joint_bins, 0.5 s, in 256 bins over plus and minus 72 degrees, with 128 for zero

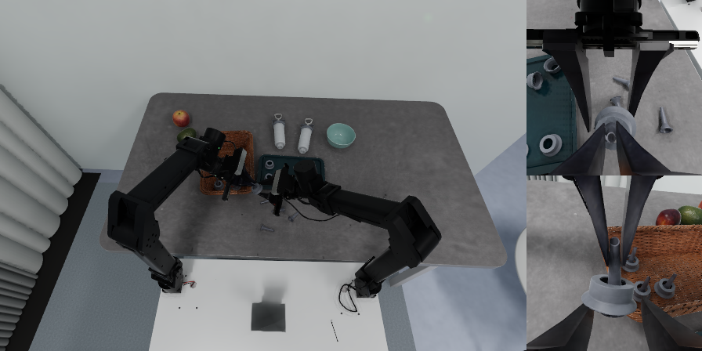R joints 40 88 46 12 -29 -27, 273 33 153, 25 86 -44, 97 -20 16, 34. L joints -22 90 73 -52 47 75, 271 62 189, -5 -77 -64, -97 19 -15, 6. Camera -185 22 953, 54 0 -84, 2 -100 1

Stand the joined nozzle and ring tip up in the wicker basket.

126 125 127 125 126 126 98 134 136 145 116 118 115 0
